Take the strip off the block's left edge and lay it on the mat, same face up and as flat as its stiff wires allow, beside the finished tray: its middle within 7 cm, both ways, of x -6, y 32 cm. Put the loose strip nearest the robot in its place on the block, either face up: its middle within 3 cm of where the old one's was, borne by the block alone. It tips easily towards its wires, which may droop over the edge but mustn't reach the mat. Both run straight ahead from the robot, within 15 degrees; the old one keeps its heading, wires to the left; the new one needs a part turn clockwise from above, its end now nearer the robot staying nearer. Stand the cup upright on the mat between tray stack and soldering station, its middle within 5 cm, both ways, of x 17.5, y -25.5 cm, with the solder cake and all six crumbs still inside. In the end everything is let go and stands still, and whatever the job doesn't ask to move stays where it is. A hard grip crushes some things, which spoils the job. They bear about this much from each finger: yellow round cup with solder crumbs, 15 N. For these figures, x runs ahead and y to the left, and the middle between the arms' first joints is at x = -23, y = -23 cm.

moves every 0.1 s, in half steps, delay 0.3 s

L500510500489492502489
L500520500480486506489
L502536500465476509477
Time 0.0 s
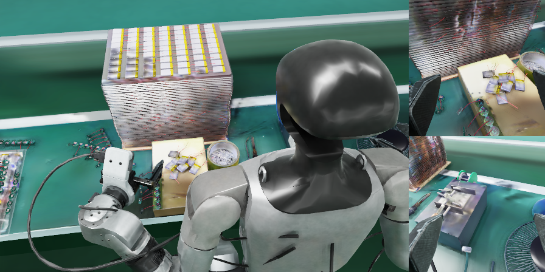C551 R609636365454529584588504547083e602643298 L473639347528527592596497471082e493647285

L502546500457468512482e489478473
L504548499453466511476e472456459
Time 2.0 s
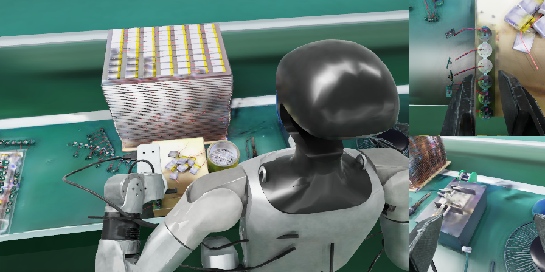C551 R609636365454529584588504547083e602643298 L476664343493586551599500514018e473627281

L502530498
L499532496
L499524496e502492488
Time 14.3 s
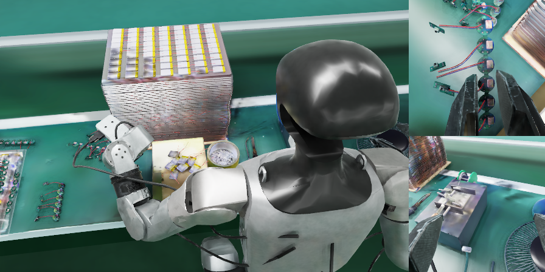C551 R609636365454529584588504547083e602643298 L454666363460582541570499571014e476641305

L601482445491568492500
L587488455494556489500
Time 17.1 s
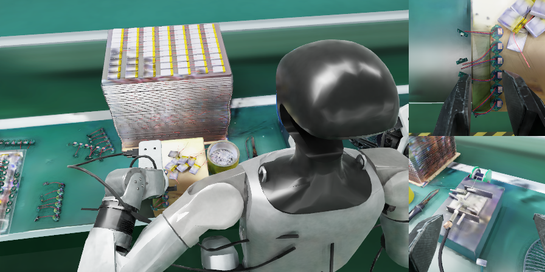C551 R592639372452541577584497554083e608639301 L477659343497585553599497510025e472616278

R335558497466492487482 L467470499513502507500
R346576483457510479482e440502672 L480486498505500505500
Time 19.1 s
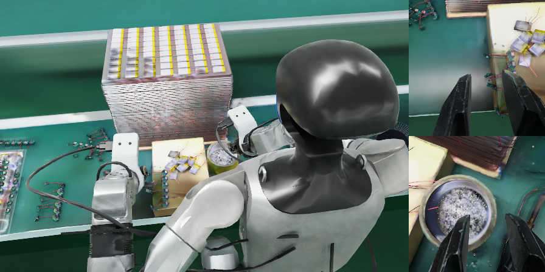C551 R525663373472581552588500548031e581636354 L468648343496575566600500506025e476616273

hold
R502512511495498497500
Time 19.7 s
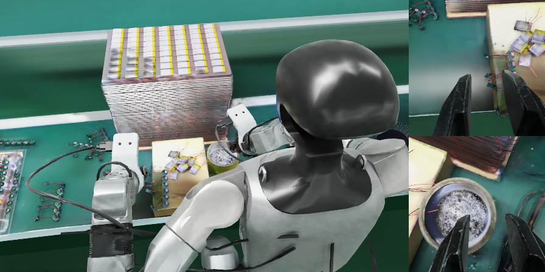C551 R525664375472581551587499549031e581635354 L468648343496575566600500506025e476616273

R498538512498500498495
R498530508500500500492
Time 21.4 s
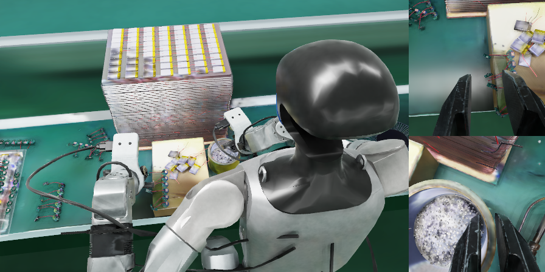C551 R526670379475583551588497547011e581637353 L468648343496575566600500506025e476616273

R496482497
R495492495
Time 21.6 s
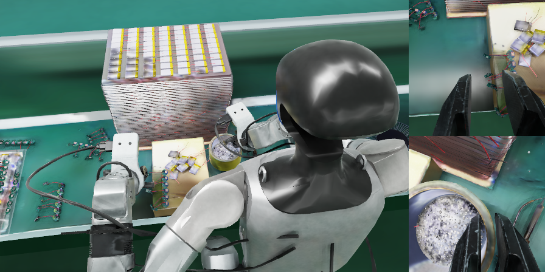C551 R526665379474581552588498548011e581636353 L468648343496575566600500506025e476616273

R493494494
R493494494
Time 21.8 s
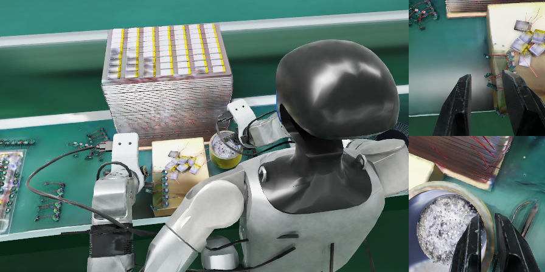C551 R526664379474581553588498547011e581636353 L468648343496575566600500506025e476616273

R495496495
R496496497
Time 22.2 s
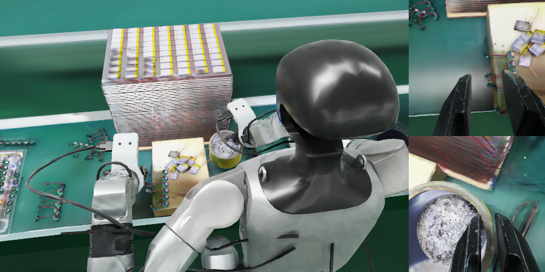C551 R525663379473581552588499548011e581636353 L468648343496575566600500506025e476616273

hold
R515500505500502500500
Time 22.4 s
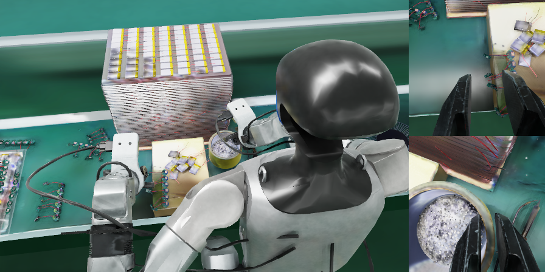C551 R525663378472581552588499548011e581636353 L468648343496575566600500506025e476616273

R530500512500504500500
R561500521500510500500
R584500527500514500500
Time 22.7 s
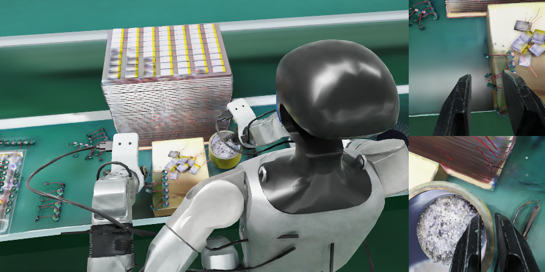C551 R525663378472581552588500548011e581636353 L468648343496575566600500506025e476616273

R594498540500518500500
R588496547500518502500
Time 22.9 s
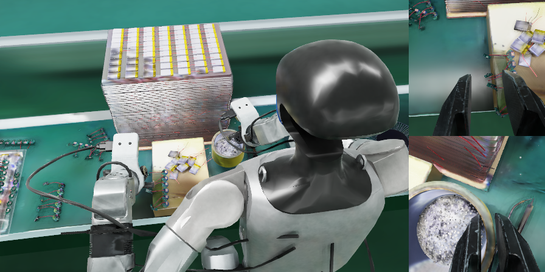C551 R530663380474581553589499545011e585636353 L468648343496575566600500506025e476616273

R566498567497522504500
R549500581496528501500
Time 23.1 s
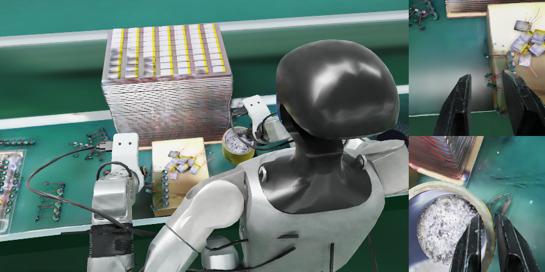C551 R539663384478581554592498540011e591635352 L468648343496575566600500506025e476616273

R524504601494532501500
R516508613495534497500
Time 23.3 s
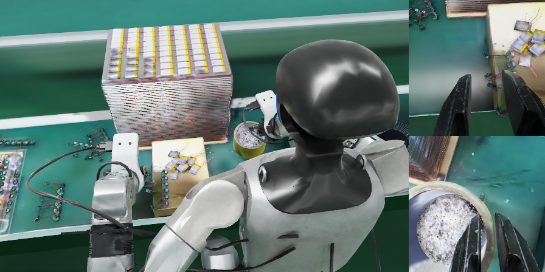C551 R546663388480581556594499535011e595633352 L468648343496575566600500506025e476616273

R507512606495532497500
R514514593495530495500e437476530
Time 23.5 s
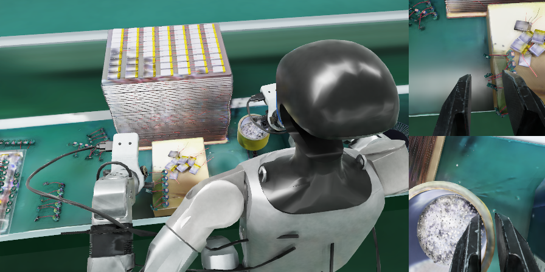C551 R547662394483582555596500529011e595632354 L468648343496575566600500506025e476616273

R515526564495522495500e450490514
R517532546497516495500
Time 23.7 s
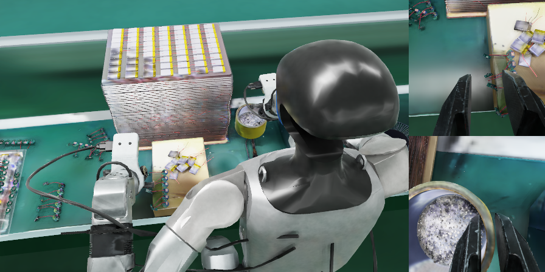C551 R546662406488583555598502519011e589628358 L468648343496575566600500506025e476616273

R522532531501510494500
R514532519503506496500
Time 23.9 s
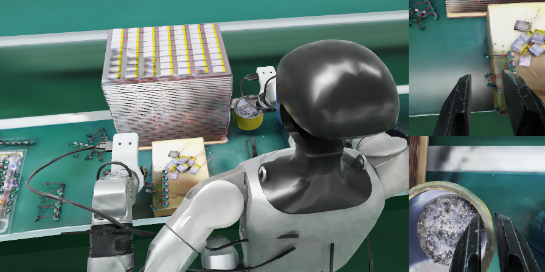C551 R545665411491584553599502513011e584627360 L468648343496575566600500506025e476616273

R510522510505502497500
R511518506
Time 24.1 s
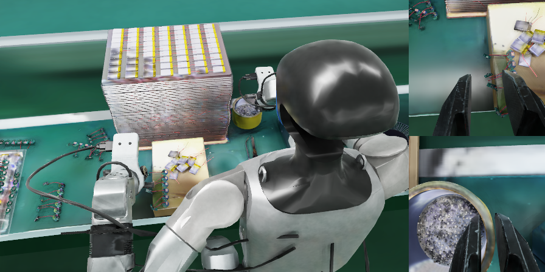C551 R546668413494585552600501509011e582627360 L468648343496575566600500506025e476616273

R511512506
R509510508
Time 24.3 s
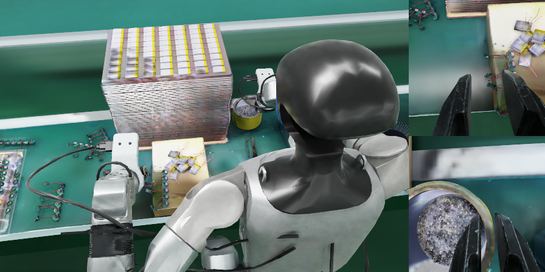C551 R546671414494585553600501509011e581627360 L468648343496575566600500506025e476616273

R509510508
R509512506
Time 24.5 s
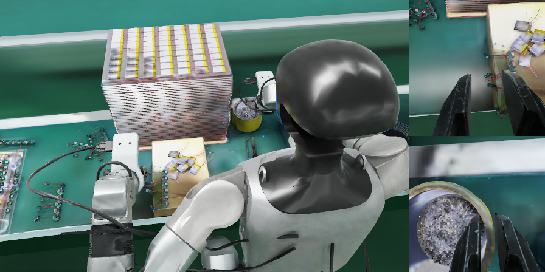C551 R547672414494585553600501509011e581628360 L468648343496575566600500506025e476616273

R509508506503502495514
R509506504501502494514
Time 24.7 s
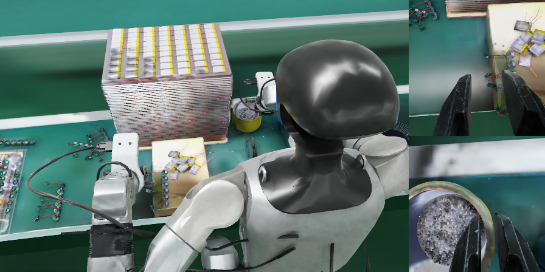C551 R546673414494584553600502509011e581628360 L468648343496575566600500506025e476616273

R509504504501500494509
R511504504
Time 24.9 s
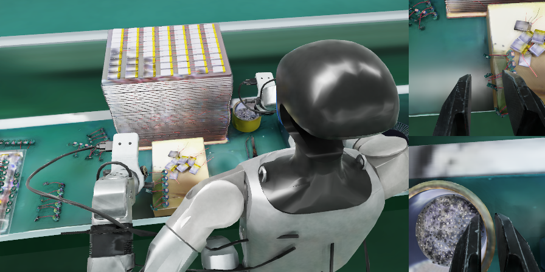C551 R546673414494584554600502509016e581628360 L468648343496575566600500506025e476616273

R511502504
R511500504
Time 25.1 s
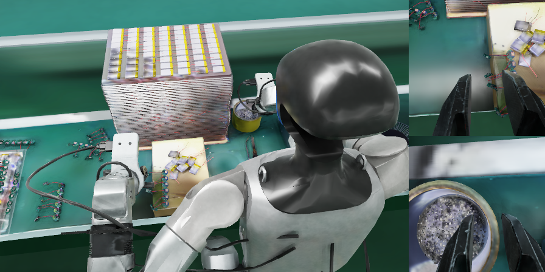C551 R546673414494584553600502508025e580628360 L468648343496575566600500506025e476616273

R509500504
R507500504
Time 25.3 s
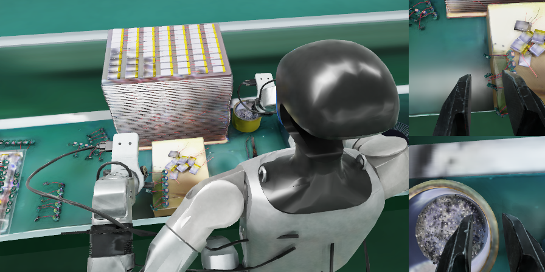C551 R546674414494584554600501509025e581628360 L468648343496575566600500506025e476616273

R505500503
hold
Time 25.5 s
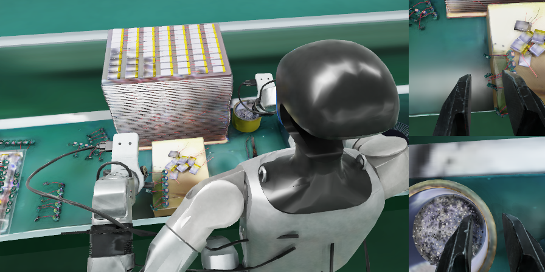C551 R547674414495584554600500509025e581628360 L468648343496575566600500506025e476616273

hold
hold
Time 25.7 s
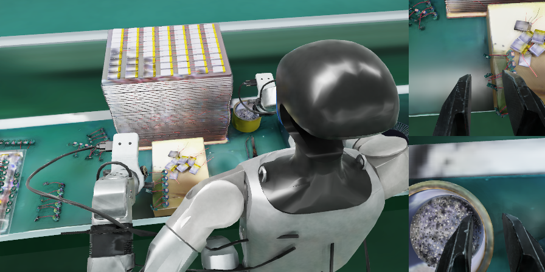C551 R547674415496584554600499509025e581628360 L468648343496575566600500506025e476616273

R502478492
R501458486
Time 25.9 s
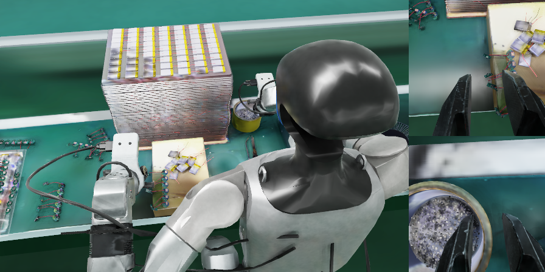C551 R548674415496584554600499509025e581628360 L468648343496575566600500506025e476616273

R495436474
R495428466
R503424447511492508500
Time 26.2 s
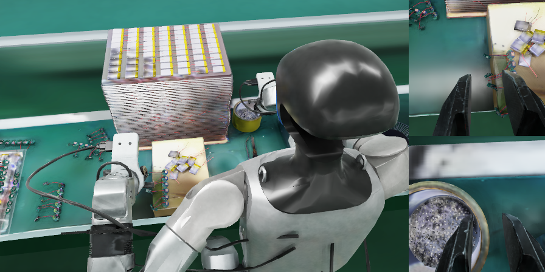C551 R549670414498583555600497509025e582628360 L468648343496575566600500506025e476616273

R512420433525486509500
R509428438529484510500e537542461
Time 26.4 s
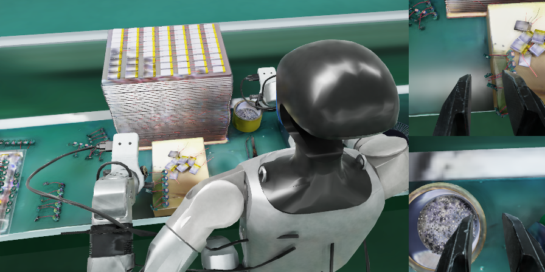C551 R549664412498583555600497508025e584628359 L468648343496575566600500506025e476616273

R500436451525484509500e523530470
R499462473513492507500
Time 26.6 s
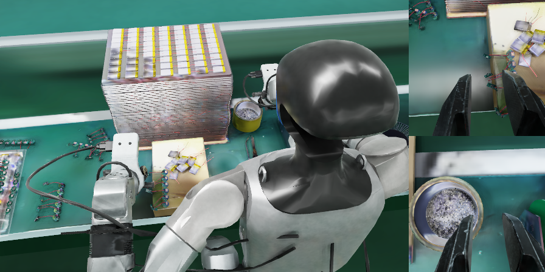C551 R551659407496580560599497511025e587630357 L468648343496575566600500506025e476616273

R501482486505496503500
R499498494
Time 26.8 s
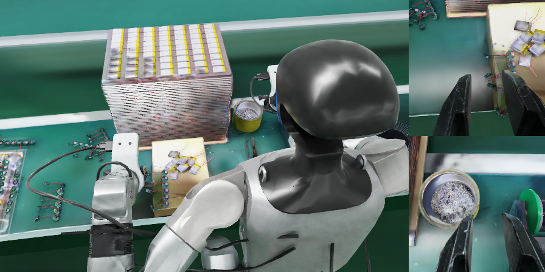C551 R551653402491575566599499515025e590633354 L468648343496575566600500506025e476616273

R499502494
R501504494
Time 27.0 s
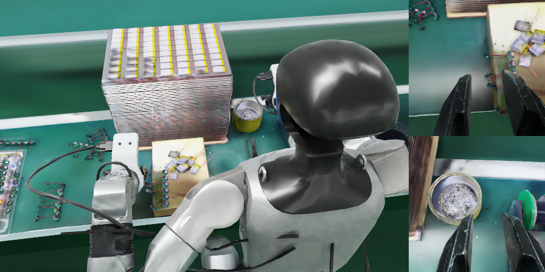C551 R551650402489572568599498517025e591634353 L468648343496575566600500506025e476616273

R499504494
R499502496
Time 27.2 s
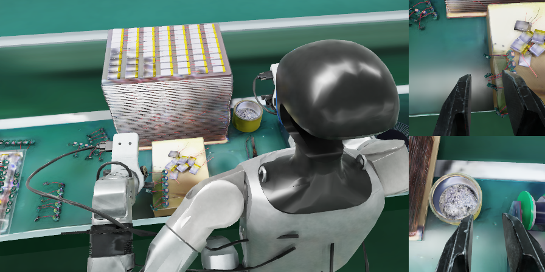C551 R551650402489572569599498517025e591634353 L468648343496575566600500506025e476616273

hold
hold
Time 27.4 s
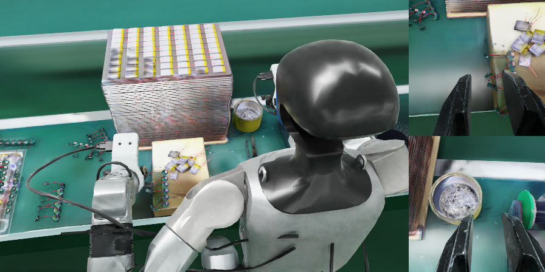C551 R551650401489572568599499517025e591634353 L468648343496575566600500506025e476616273

hold
hold
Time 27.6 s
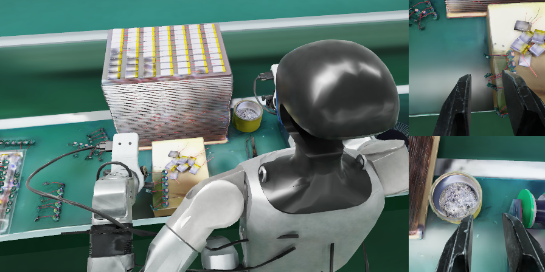C551 R551650401489573568599499517025e591634353 L468648343496575566600500506025e476616273

hold
hold
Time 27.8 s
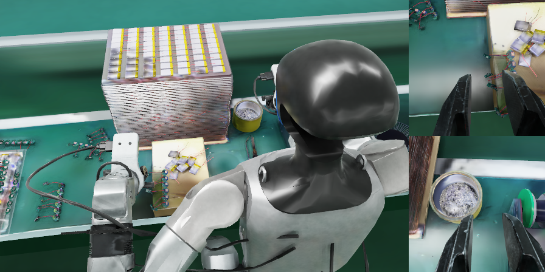C551 R551650401489573568599499517025e591634353 L468648343496575566600500506025e476616273

hold
hold
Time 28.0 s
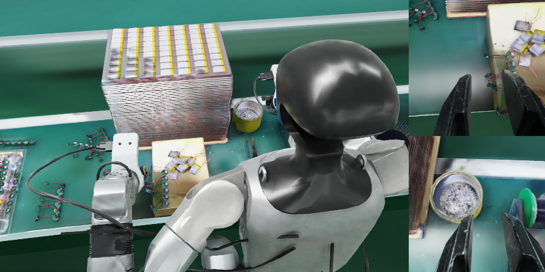C551 R551650401489573568599499517025e591634353 L468648343496575566600500506025e476616273

hold
hold
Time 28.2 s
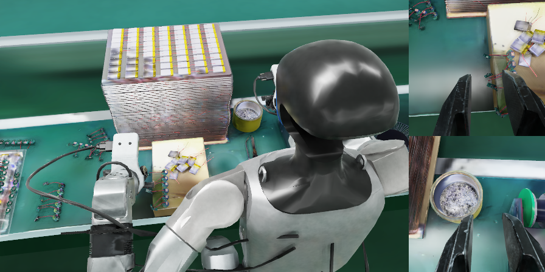C551 R551650401489573568599499517025e591634353 L468648343496575566600500506025e476616273

hold
hold
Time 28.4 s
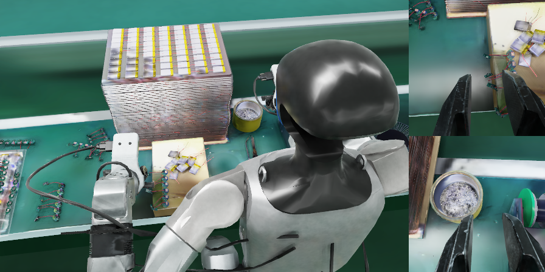C551 R551650401489573568599500517025e591634353 L468648343496575566600500506025e476616273

hold
hold
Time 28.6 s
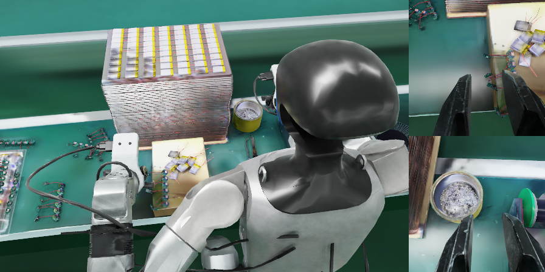C551 R551650401489573568599500517025e591634353 L468648343496575566600500506025e476616273

done
